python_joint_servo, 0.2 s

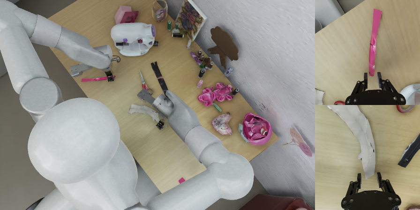R joints 83 9 -118 -94 58 60 20, 297 11 28, -2 -3 -100, 98 18 -2, 39. L joints -86 77 128 -117 81 -48 -26, 244 330 29, 3 1 -100, 44 90 2, 24. Camera 124 -151 1326, 15 18 -97, 78 -63 0
right.servo_j([1.448, 0.155, -2.063, -1.638, 1.016, 1.053, 0.354])
right.gripper.move(0.039)
left.servo_j([-1.505, 1.344, 2.239, -2.049, 1.419, -0.835, -0.454])
left.gripper.move(0.024)

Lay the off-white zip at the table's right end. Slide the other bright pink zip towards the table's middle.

right.servo_j([1.446, 0.129, -2.085, -1.615, 1.014, 1.038, 0.351])
right.gripper.move(0.037)
left.servo_j([-1.485, 1.329, 2.248, -2.034, 1.429, -0.810, -0.447])
left.gripper.move(0.022)
